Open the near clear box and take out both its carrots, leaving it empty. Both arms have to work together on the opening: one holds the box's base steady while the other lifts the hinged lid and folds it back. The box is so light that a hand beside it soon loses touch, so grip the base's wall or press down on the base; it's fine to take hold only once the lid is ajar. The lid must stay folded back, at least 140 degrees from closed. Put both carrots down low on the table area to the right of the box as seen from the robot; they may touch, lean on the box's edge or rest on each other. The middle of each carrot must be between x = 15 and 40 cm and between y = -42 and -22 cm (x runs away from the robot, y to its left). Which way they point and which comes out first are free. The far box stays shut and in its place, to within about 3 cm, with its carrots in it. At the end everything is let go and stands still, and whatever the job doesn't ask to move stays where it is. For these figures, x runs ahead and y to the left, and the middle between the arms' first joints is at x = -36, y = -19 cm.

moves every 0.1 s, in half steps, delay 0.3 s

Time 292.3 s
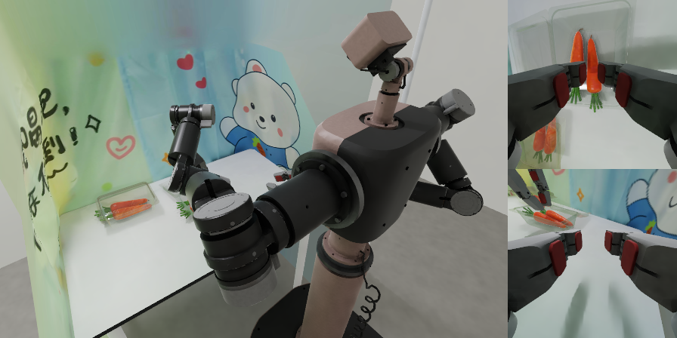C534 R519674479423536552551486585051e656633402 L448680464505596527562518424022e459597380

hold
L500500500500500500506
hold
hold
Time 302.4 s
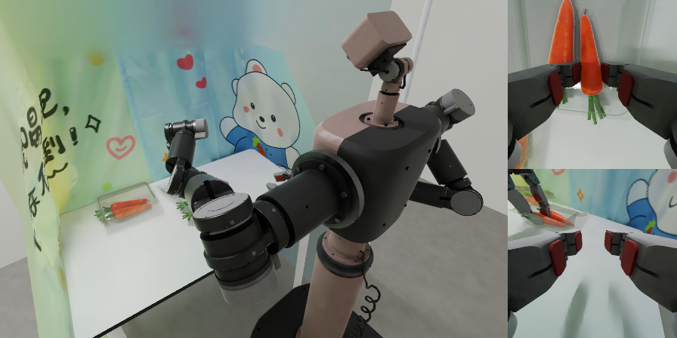C534 R519674479423536552551486585051e656633402 L446695460508597524572511431029e458599379

L500500500500500500510
hold
L502500500500500500507
hold
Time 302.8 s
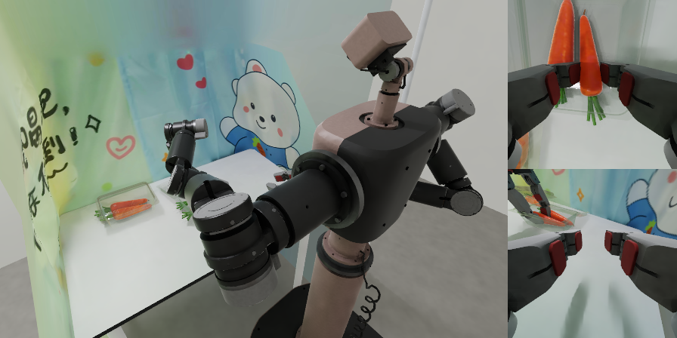C534 R519674479423536552551486585051e656633402 L445695460508597524572511431033e458599379

hold
L498500500500500500511
hold
L500500500500500500507
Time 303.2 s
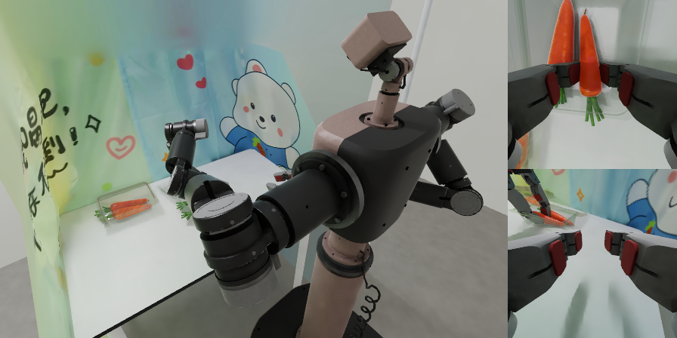C534 R519674479423536552551486585051e656633402 L446695460508597524571511431027e458599379

L502500500500500498505
hold
L498500499500500500511e500506498
L500500498e500510498
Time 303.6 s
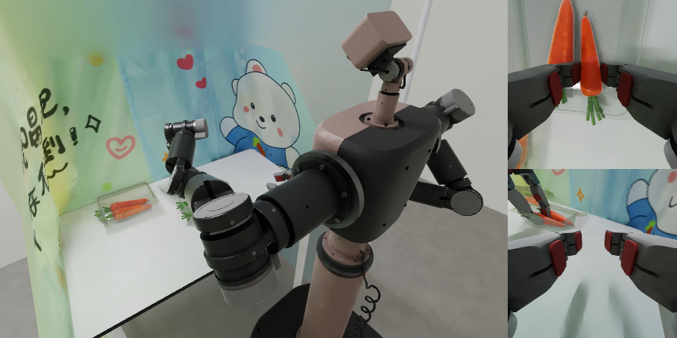C534 R519674479423536552551486585051e656633402 L445695460509597524572510431027e458599379

L502500500500500500507
L500500500500500500505
hold
L500500500500500500510
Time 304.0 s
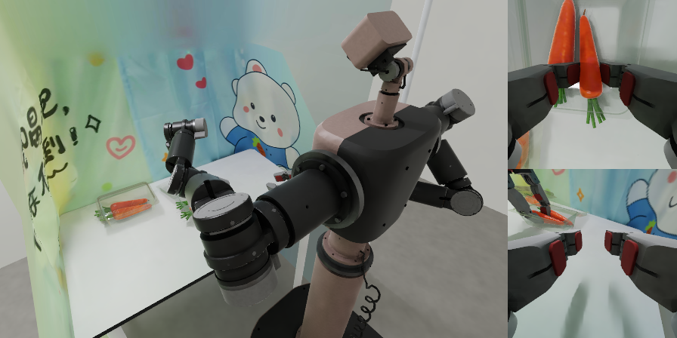C534 R519674479423536552551486585051e656633402 L446695460509597523572510431033e458599380

hold
L500500500500500500506
L500500500500500500507
hold
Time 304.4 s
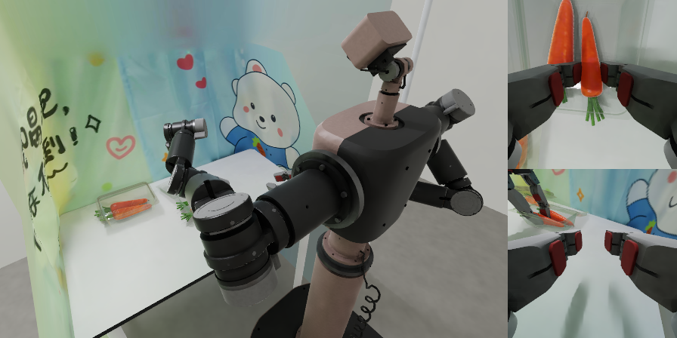C534 R519674479423536552551486585051e656633402 L445695460509597524571511431023e458599380

L500500500500500500509
hold
hold
L500500500500500500508
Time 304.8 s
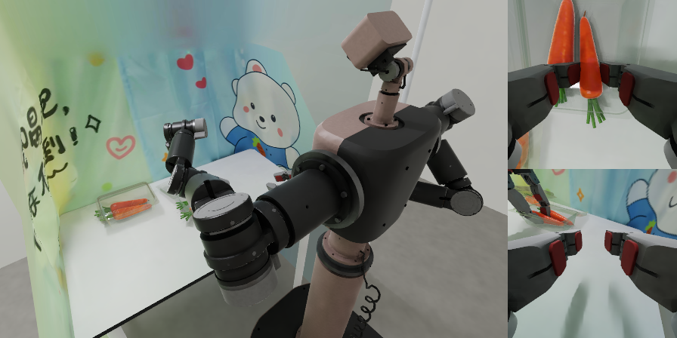C534 R519674479423536552551486585051e656633402 L445695460509597523571510431030e458599380

hold
L499500502500500500509
L500500500
Le497508497
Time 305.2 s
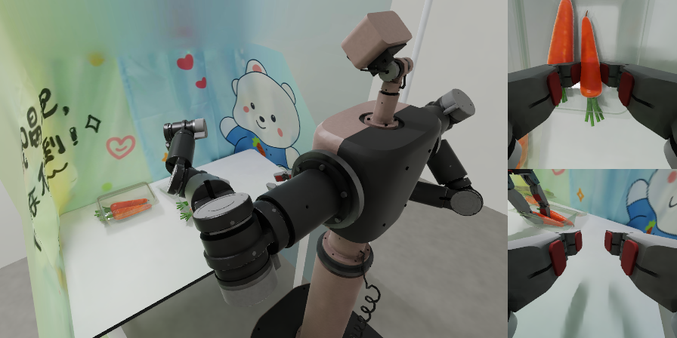C534 R519674479423536552551486585051e656633402 L445695460509597523571510431027e458599380

L500500500500500500507
hold
L500498500500500500509
hold
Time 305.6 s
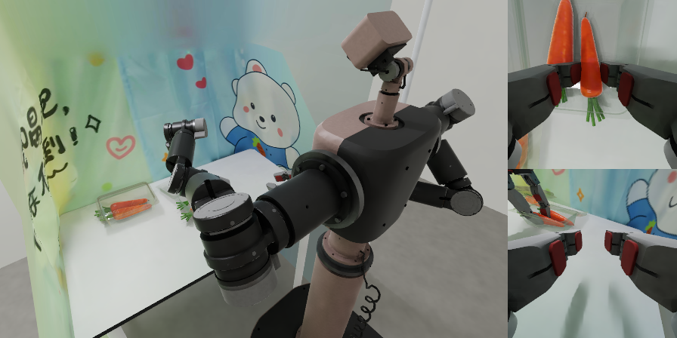C534 R519674479423536552551486585051e656633402 L445695460509597523571510431031e458598380

hold
L500500500500500500507
hold
L500500500500500500506
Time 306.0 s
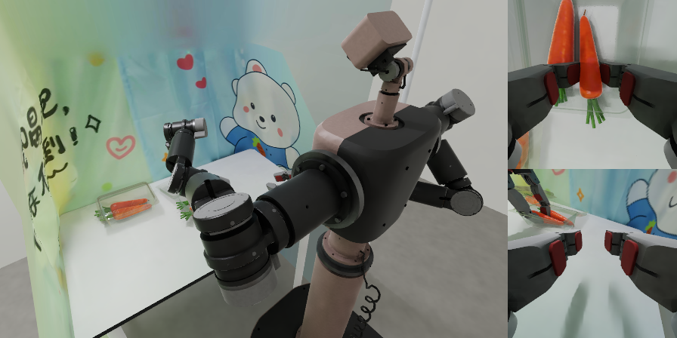C534 R519674479423536552551486585051e656633402 L445695460509597523571510431027e458598380

hold
hold
L500500500500500500511
hold
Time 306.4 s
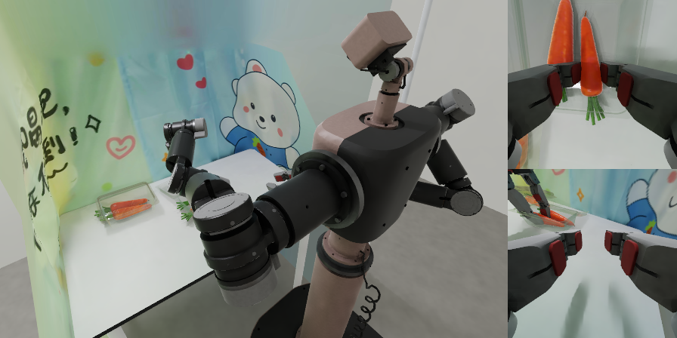C534 R519674479423536552551486585051e656633402 L445695460509597523571510431028e458598380

L500500500500500500505
L500500500500500500505
hold
L500500500500500500508
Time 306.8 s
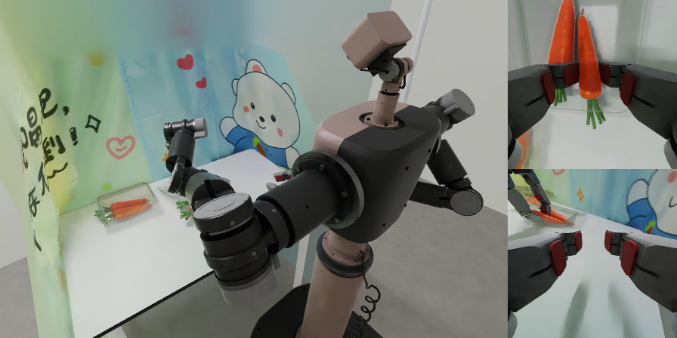C534 R519674479423536552551486585051e656633402 L445695460509597523571510431025e458598380

hold
hold
L500500500500500500510
hold
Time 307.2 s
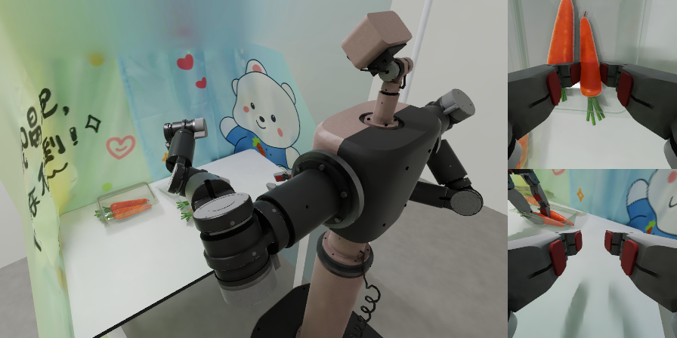C534 R519674479423536552551486585051e656633402 L445695460509597523571510431028e458598380

L500500500500500500505
L500500500500500500505
hold
L500500500500500500508
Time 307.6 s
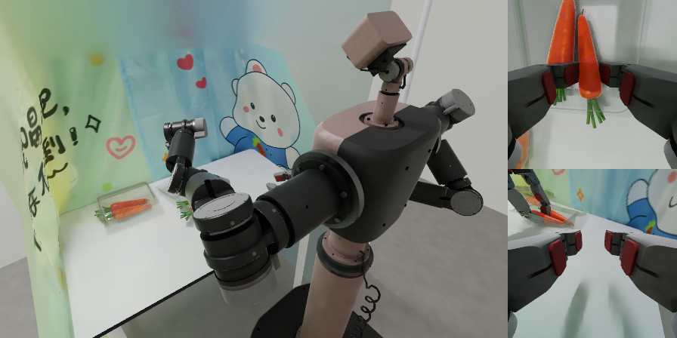C534 R519674479423536552551486585051e656633402 L445695460509597523571510431030e458598380

hold
hold
L500500500500500500510
hold
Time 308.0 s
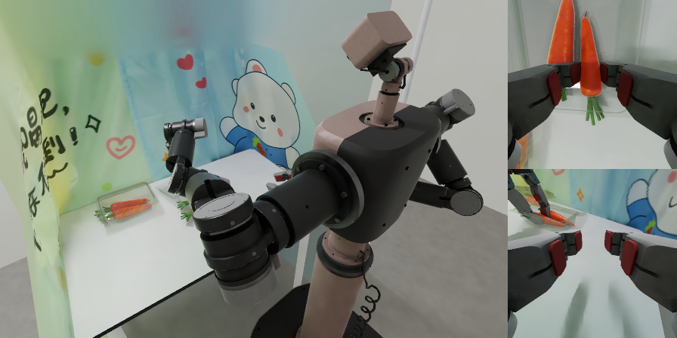C534 R519674479423536552551486585051e656633402 L445695460509597523571510431022e458598380

L500500500500500500506
L502500500500498500505
hold
L500502500500500500509
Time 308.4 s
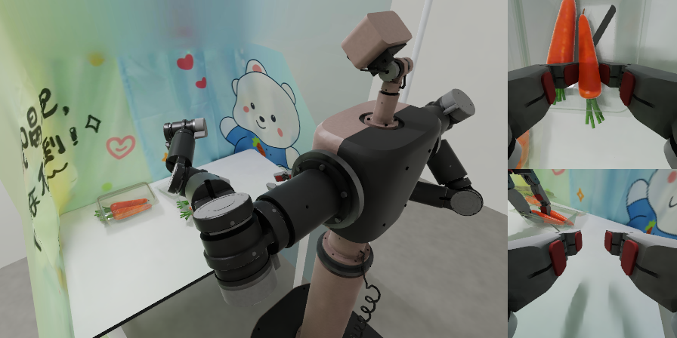C534 R519674479423536552551486585051e656633402 L445695460509597523571510431030e458598380

hold
L500500500500500500505
L500500500500500500506
hold
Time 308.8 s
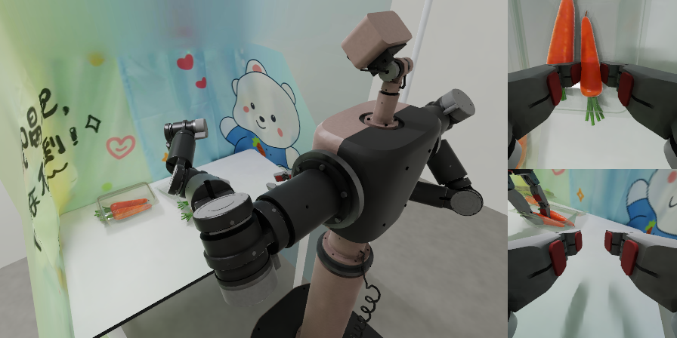C534 R519674479423536552551486585051e656633402 L445695460509597523572510431026e458599380

L500498502500500500507
L500500500
hold
L500500500500500500510
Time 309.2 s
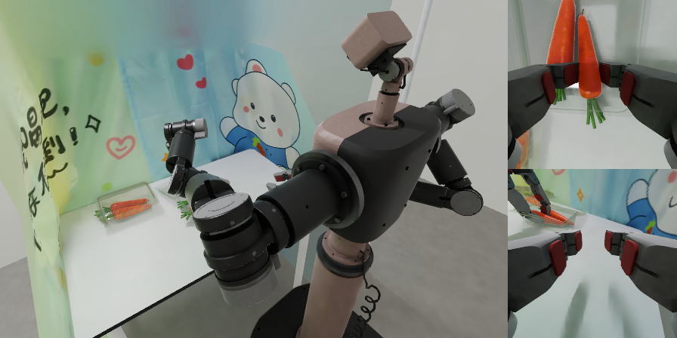C534 R519674479423536552551486585051e656633402 L445695459509597523572510431031e458599380

hold
L500500502500500500505
L500500502500500500506
Le497508497
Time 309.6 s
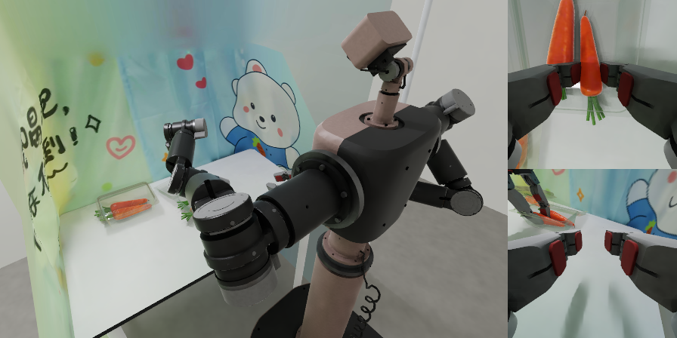C534 R519674479423536552551486585051e656633402 L445695460509597523572510431027e458598380

L500498500500500500508e495510495
Le497510495
Le497510495
L500500500502500500509e497510495
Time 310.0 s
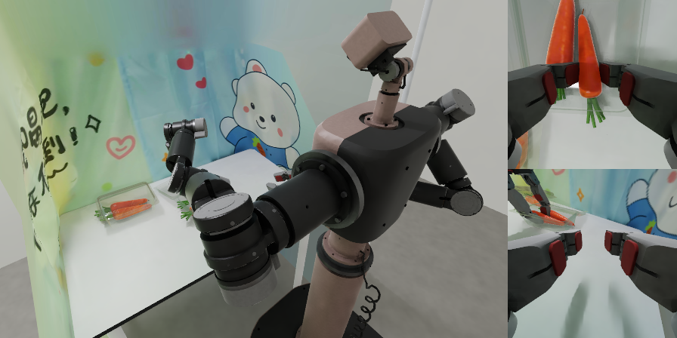C534 R519674479423536552551486585051e656633402 L445695460509597523572510431027e458598380

Le497512495
L500502498500500500507
hold
L499496502
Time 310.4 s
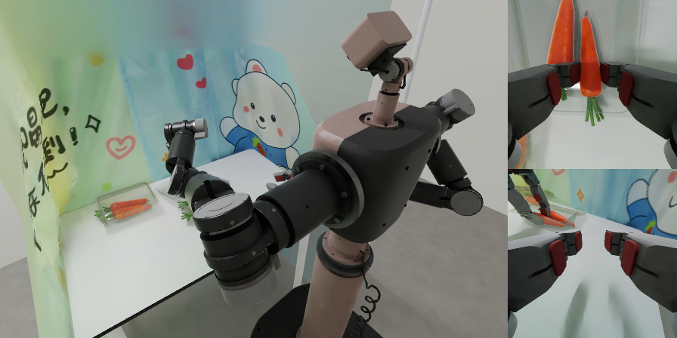C534 R519674479423536552551486585051e656633402 L446695460509597524572510431025e458599380

L499492502500500500510
L499492502
L499490502500500500505
L499488502500500500508
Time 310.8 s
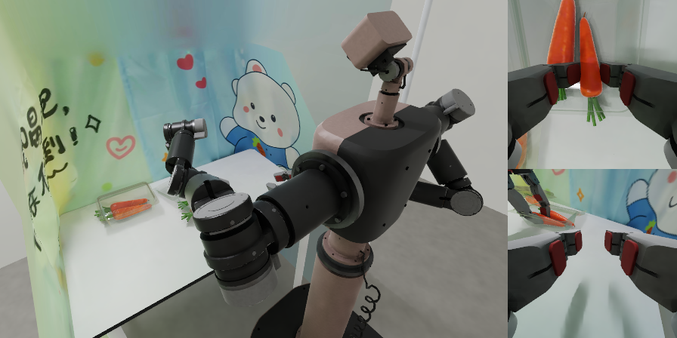C534 R519674479423536552551486585051e656633402 L446695459509597523572510431028e458598380

L499490502
L499494502500500500505
hold
Le492514494
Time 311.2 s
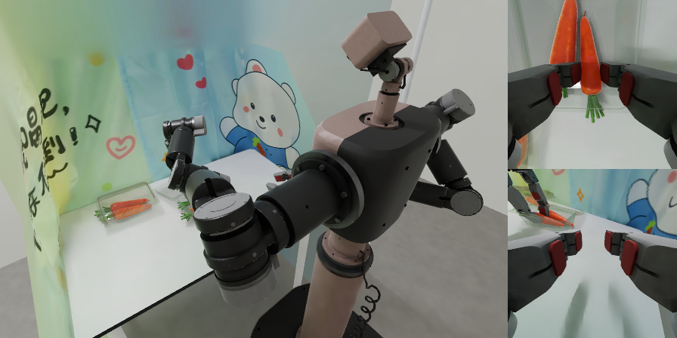C534 R519674479423536552551486585051e656633402 L445693459509597522572509431021e459595381

L500498500502502500509e490518492
Le492518494
hold
L502500500500500500507
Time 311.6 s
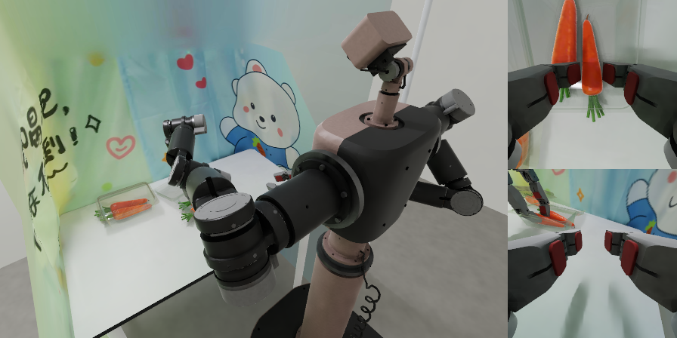C534 R519674479423536552551486585051e656633402 L446692460509597523572509431027e459594381

hold
hold
L500500500500500500505
L500500500500500500506
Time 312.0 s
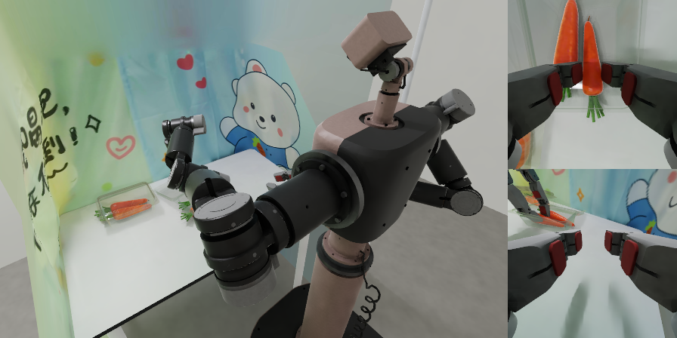C534 R519674479423536552551486585051e656633402 L445692460509597523572510431027e459595380

hold
L500500500500500500507
hold
hold
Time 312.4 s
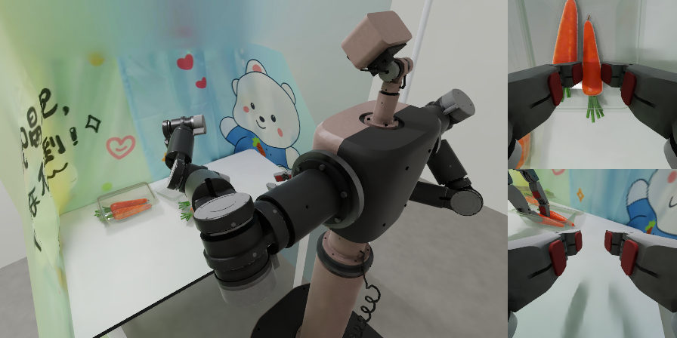C534 R519674479423536552551486585051e656633402 L445692460509597523572510431029e458595380

L500500500500500500505
hold
hold
L500500500500500500505
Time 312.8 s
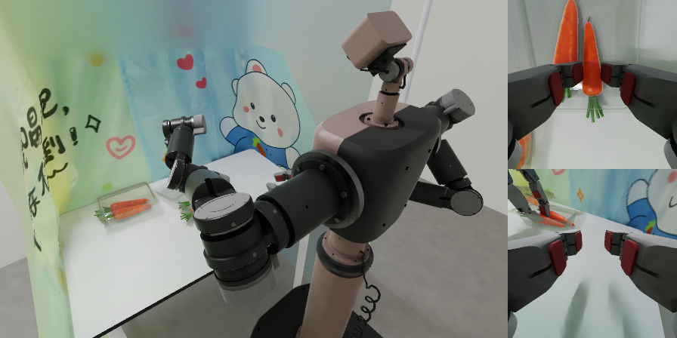C534 R519674479423536552551486585051e656633402 L445692460509597523572510431026e458595380

hold
L500500500500500500505
hold
L500500500500500500505
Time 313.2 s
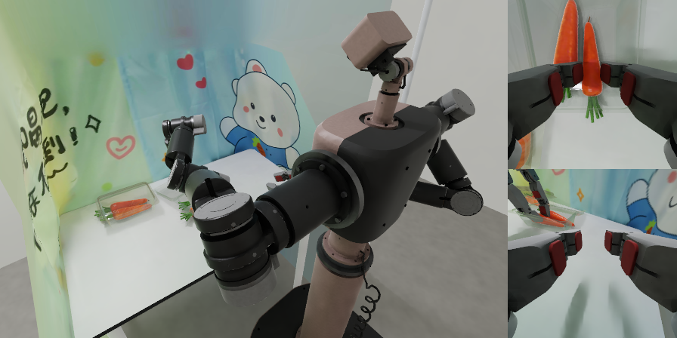C534 R519674479423536552551486585051e656633402 L445692460509597523572510431029e458595380

L500500500500500500506
hold
L500500500500500500505
hold
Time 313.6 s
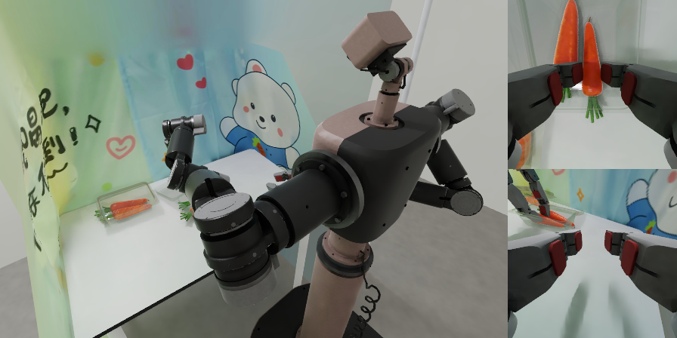C534 R519674479423536552551486585051e656633402 L445692460509597523572510431026e458595380

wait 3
L500500500500500500513
L500500500500500500513
hold
L500500500500500500505
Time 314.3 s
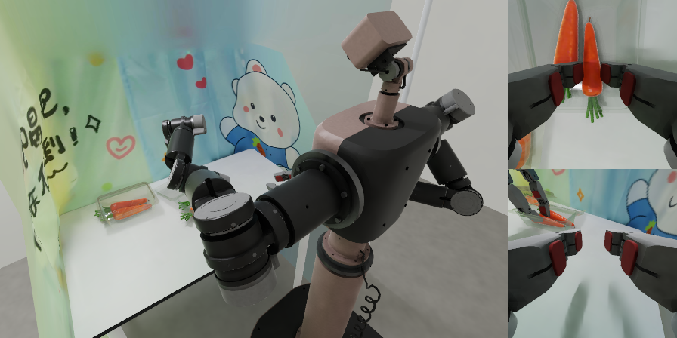C534 R519674479423536552551486585051e656633402 L445692460509597523572510431037e458595380

L500500500500500500509
L500500500500500500506
hold
hold
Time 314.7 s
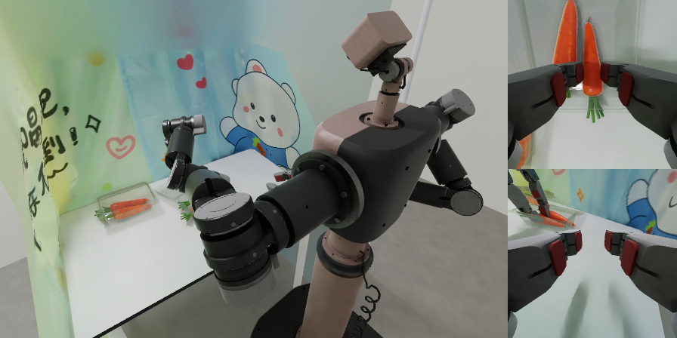C534 R519674479423536552551486585051e656633402 L445692460509597523572510431039e458595380

hold
hold
L500500500500500500505
L500500500500500500507
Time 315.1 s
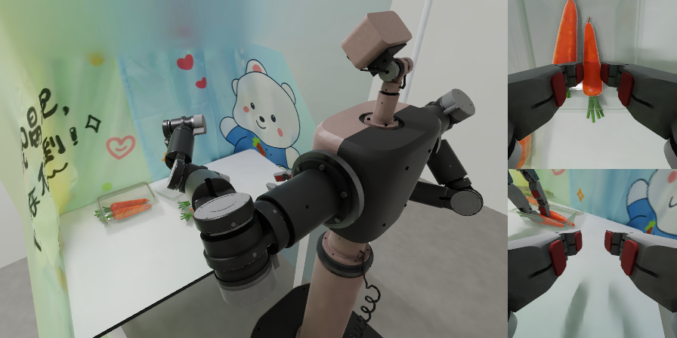C534 R519674479423536552551486585051e656633402 L445692460509597523572510431035e458595380

hold
hold
hold
hold
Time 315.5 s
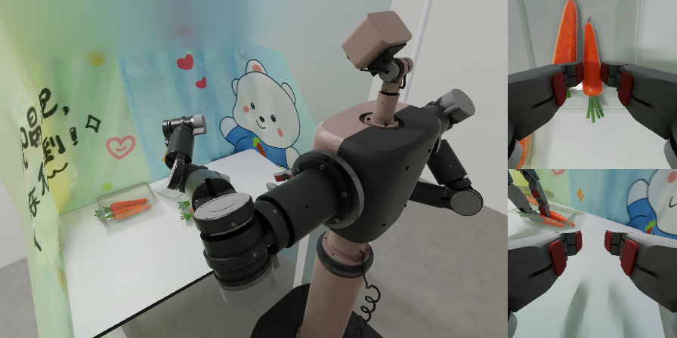C534 R519674479423536552551486585051e656633402 L445692460509597523572510431036e458596380

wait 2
L500500498500500500510
L499500496500500500510
L496502493500496500500
L491504490500494502500
L494508491500494500511
L497510495
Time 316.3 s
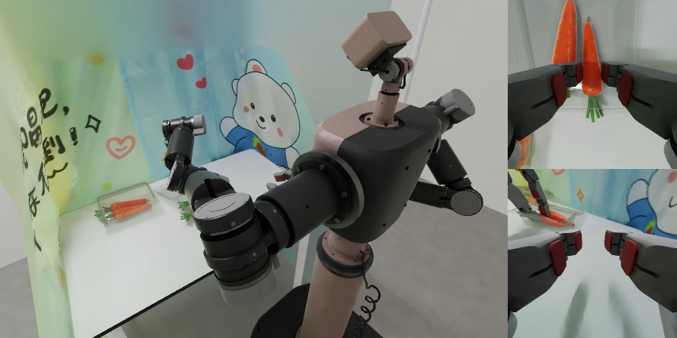C534 R519674479423536552551486585051e656633402 L445692460509597523572510431038e458597380

L498510499
L500508500
L500504500
hold
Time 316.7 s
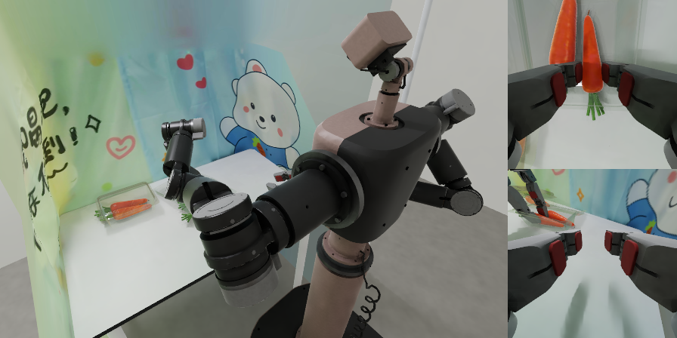C534 R519674479423536552551486585051e656633402 L444694458509597523574509434040e457601378

hold
hold
hold
hold
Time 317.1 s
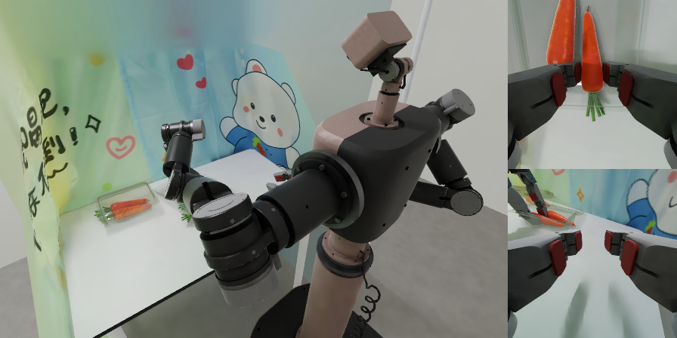C534 R519674479423536552551486585051e656633402 L444695458509597523575509434041e457601378

hold
hold
hold
hold
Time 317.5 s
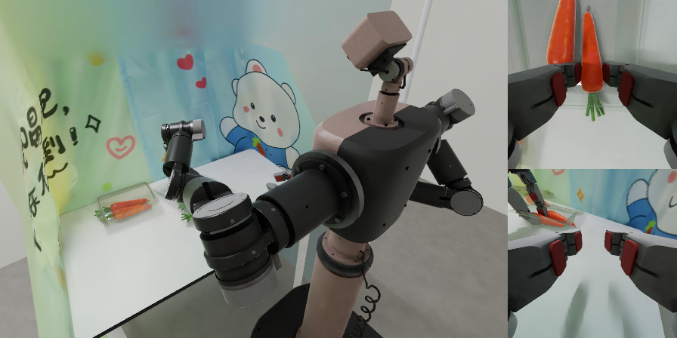C534 R519674479423536552551486585051e656633402 L444695458509597523575509434044e457601378

hold
hold
hold
hold
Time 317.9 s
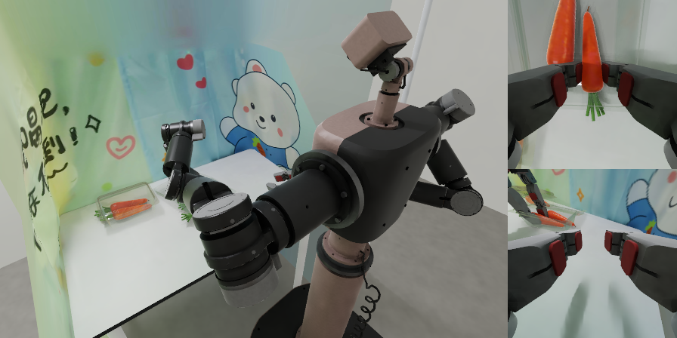C534 R519674479423536552551486585051e656633402 L444695458509597523574509434045e457601378

hold
hold
hold
hold
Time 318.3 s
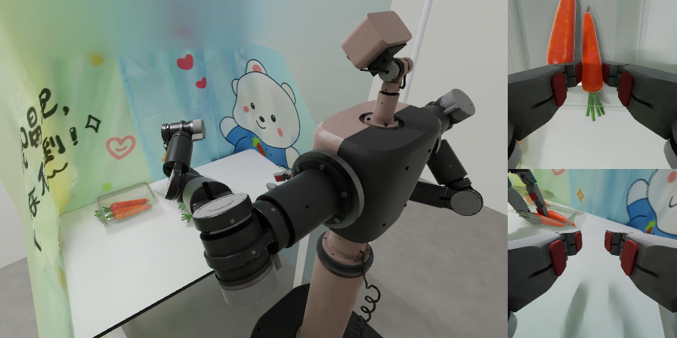C534 R519674479423536552551486585051e656633402 L444695458509597523574509434040e457601378

hold
hold
hold
hold
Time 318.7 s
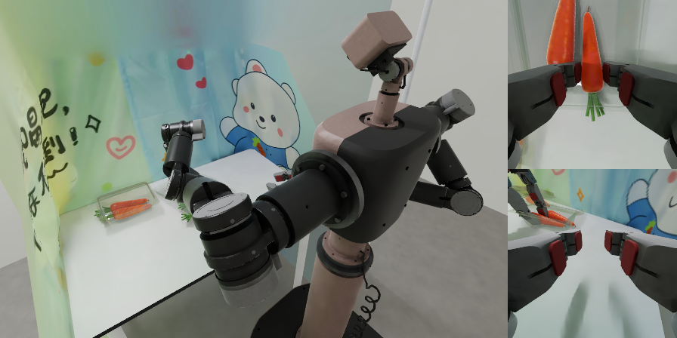C534 R519674479423536552551486585051e656633402 L444695458509597523574509434042e457601378

hold
hold
hold
hold
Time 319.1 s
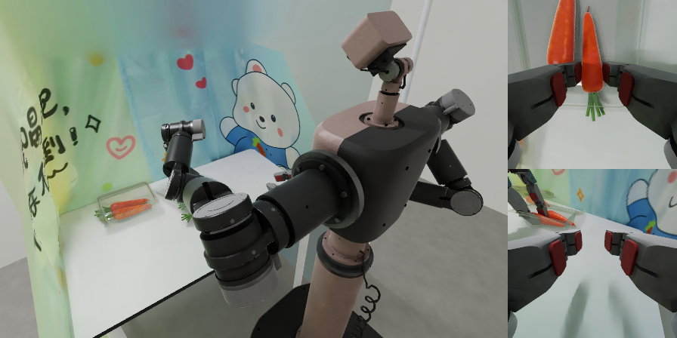C534 R519674479423536552551486585051e656633402 L444695458509597523574509434045e457601378

hold
hold
hold
hold
